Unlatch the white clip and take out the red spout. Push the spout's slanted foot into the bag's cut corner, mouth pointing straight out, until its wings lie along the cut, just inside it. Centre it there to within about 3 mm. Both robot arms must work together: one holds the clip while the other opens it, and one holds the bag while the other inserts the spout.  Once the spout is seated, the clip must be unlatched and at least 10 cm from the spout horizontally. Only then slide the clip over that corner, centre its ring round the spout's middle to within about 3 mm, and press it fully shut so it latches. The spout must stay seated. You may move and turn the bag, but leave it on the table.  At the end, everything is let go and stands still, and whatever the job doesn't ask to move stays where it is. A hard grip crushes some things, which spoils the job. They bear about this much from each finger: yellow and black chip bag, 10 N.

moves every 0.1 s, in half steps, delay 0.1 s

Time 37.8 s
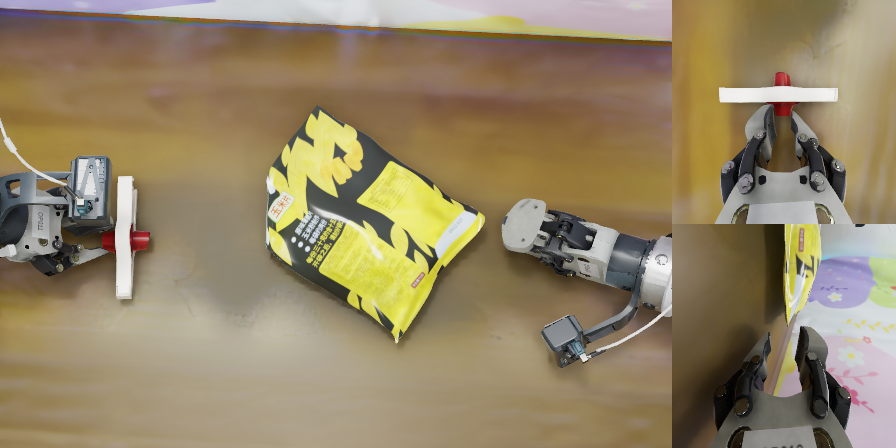C573 R547755328412529537473404512033e596738225 L437762325562578504506500400020e388662262

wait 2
R476508509 L500496502
R455516519 L500490502
R449512523 L496490502
R457504520e505488518 L494488504
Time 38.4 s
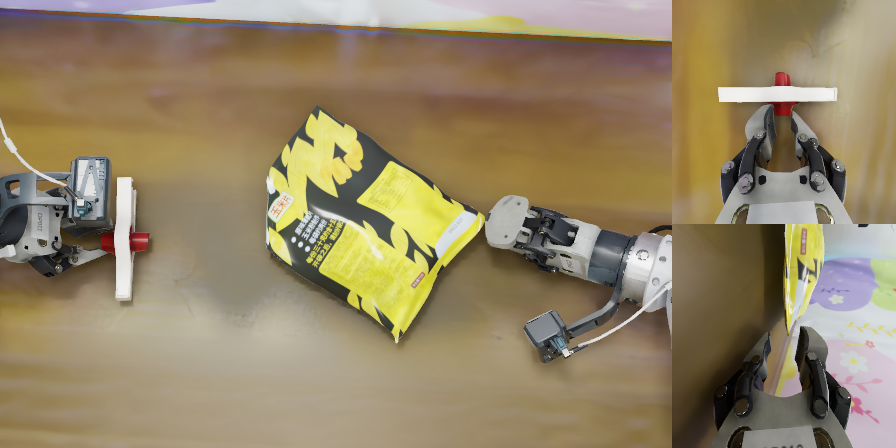C573 R540757330411529536473404511033e594738227 L436762324561579503506500400020e388662262

R477500513e519482509 L480490505e504488500
R494506502 L470490506e502488500
L468492508
R502500504 L484492509
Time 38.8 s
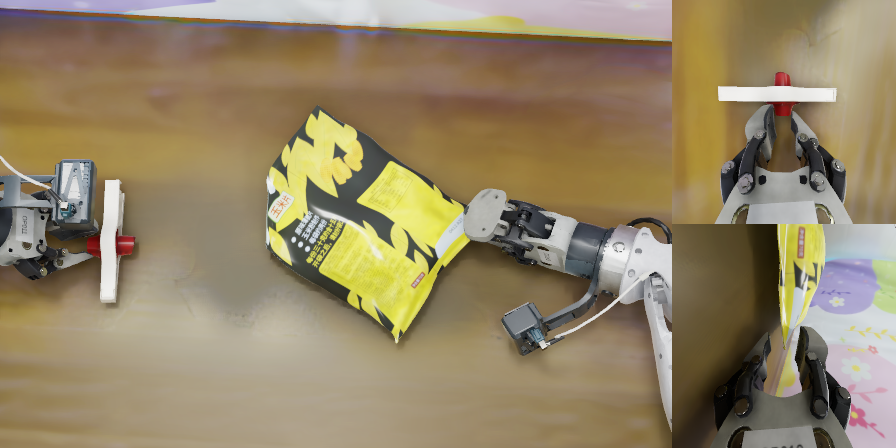C573 R537757331411529536473404512033e595737229 L431762323561579503506499400020e388661262

R502500504 L488490509
R502500504e514488501 L488490509
Re516488501 L484492509e508490506
L486492509e510488507
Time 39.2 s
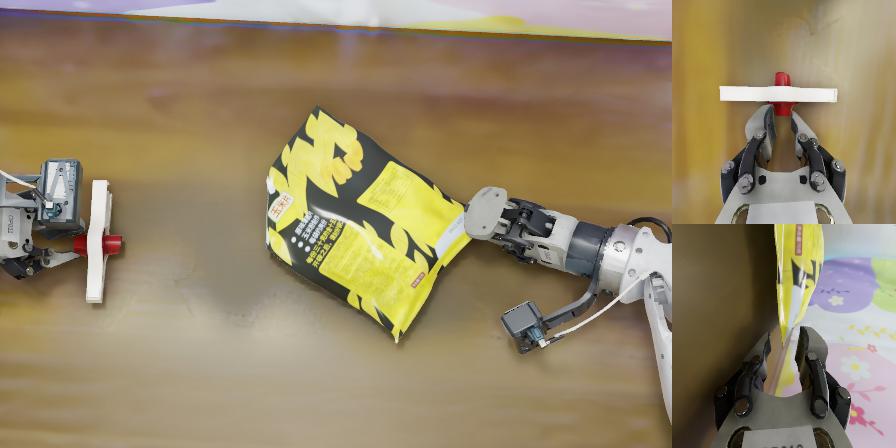C573 R537757332412529537474404511033e596736229 L429762324561579503506499400020e387661261

L484492509
L486492509
L490492509
L496492508
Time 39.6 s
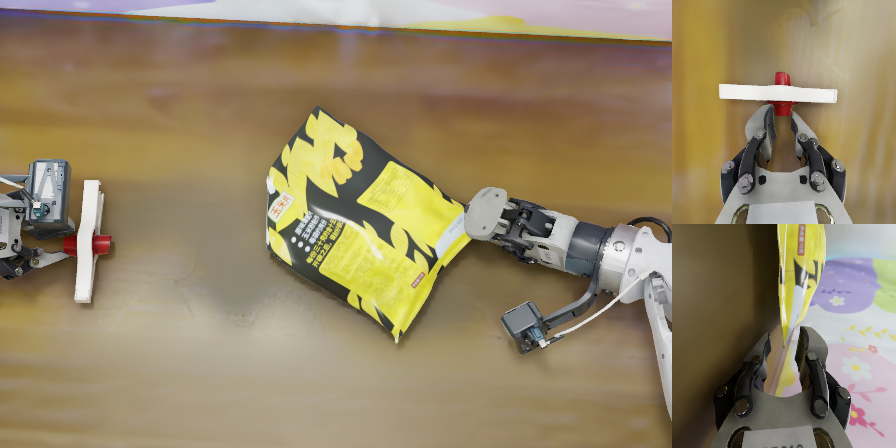C573 R537757332412529537473404512033e596736229 L426762324561579503506499400020e388660262

L500492508e508492504
L502492506e508490506
L502492508
L502492508
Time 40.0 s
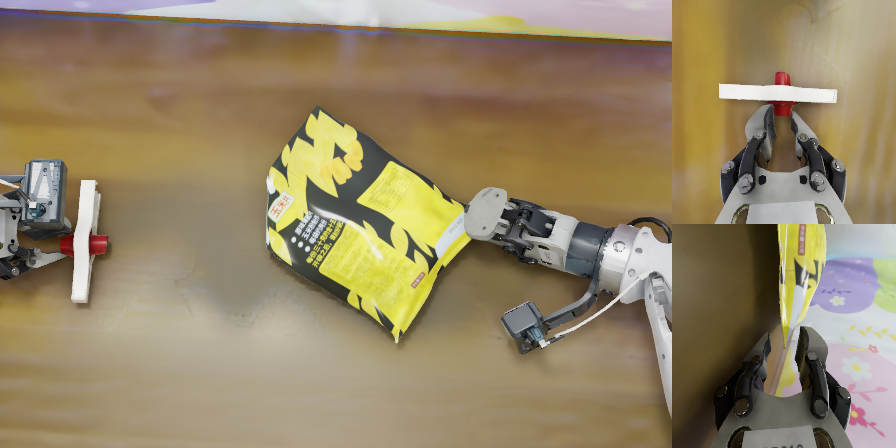C573 R537757332412529537473404512033e597736229 L425762324561579503506499400020e389659262

L504492508
L504492508
L502494506
L502496504
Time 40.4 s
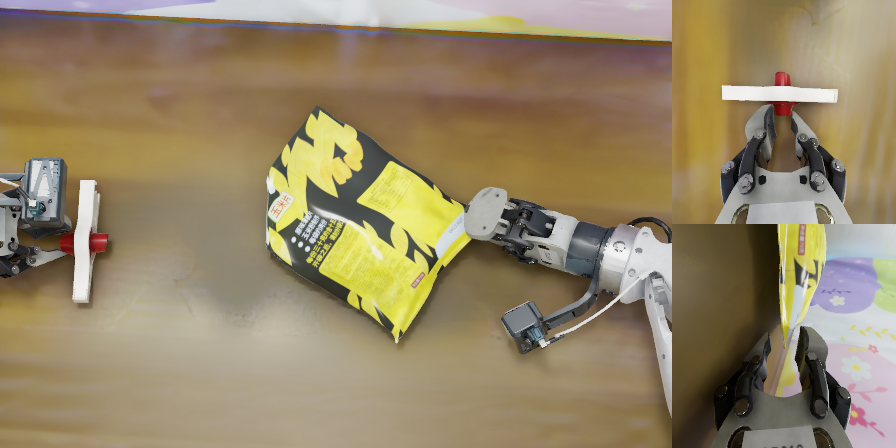C573 R537757332412529537473404512033e597735229 L426761324562579504506500400020e389659263

hold
R500500500500500500495
R500500500500500500495
R500500500500500500495
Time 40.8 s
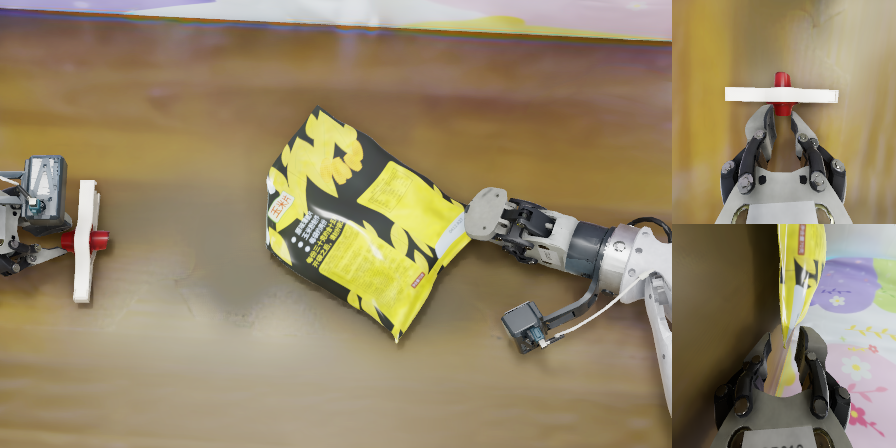C573 R537757332412529537473404512030e597735229 L426761324562579504506500400020e389659263

R500500500500500500495
R500500500500500500495
R500500500500500500495
R500500500500500500495
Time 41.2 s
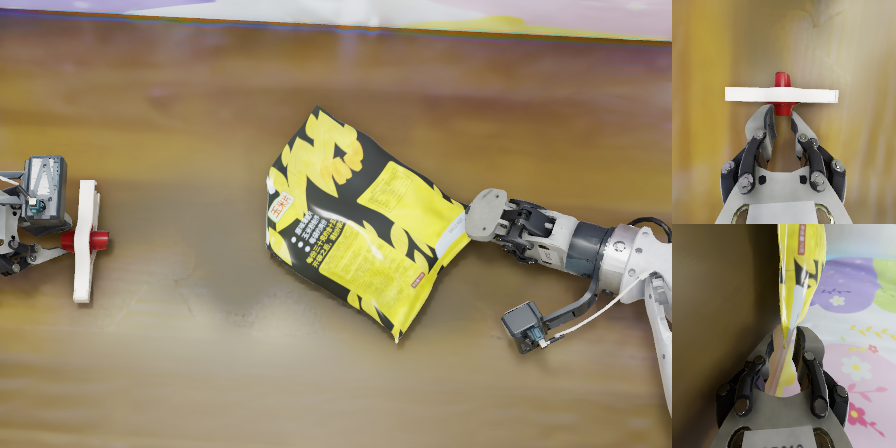C573 R537757332412529537473404512024e597735229 L426761324562579504506500400020e389659263

R500500500500500500495
R500500500500500500495
R500500500500500500495
R500500500500500500495
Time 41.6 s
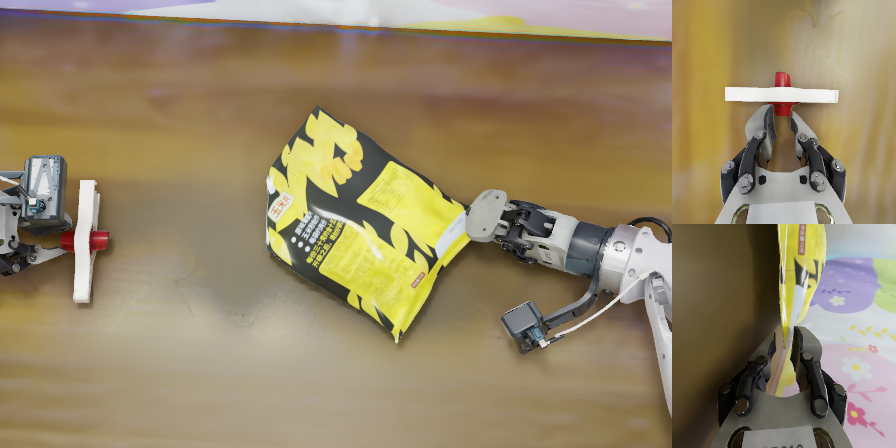C573 R537757332412529537473404512018e597735229 L426761324562579504506500400020e389659263

R500500500500500500495
hold
hold
hold
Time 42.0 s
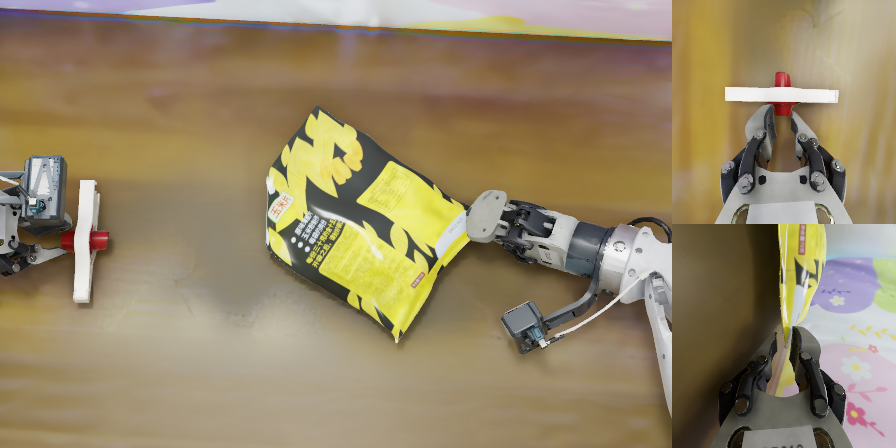C573 R537757332412529537473404512016e597735229 L426761324562579504506500400020e390659263

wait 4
L516500499500498500490
L532500500500494500490
L542500498
L542500496500496500490
L540500498500494500490
